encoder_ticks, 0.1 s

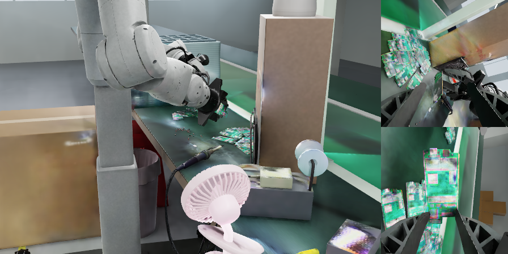R joints -87 -45 27 -110 -55 19 7, 322 26 100, 64 60 -48, 44 23 87, 38. L joints 110 -66 -104 -94 -29 57 -72, 305 159 163, 31 -91 -28, -30 -37 88, 61. Camera -35 -1157 450, 20 93 -31, 98 -21 0
1053,1532,2358,793,1417,2265,2131,38,3305,1301,867,978,1716,2695,1234,61

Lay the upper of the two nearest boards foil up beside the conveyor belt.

1041,1539,2354,825,1398,2223,2032,27,3265,1324,917,1041,1708,2716,1193,60
